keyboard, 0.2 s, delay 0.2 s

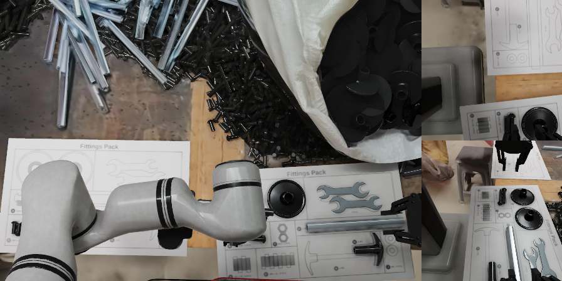R 319 931 77, -60 80 -1, -6 -3 100, 27. L 36 928 77, 1 100 -1, 6 1 100, 29. Camera 1034, 0 97 24, 100 0 0

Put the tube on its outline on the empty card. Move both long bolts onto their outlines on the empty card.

R> d5 r4 s1 k1 l1 L> d1
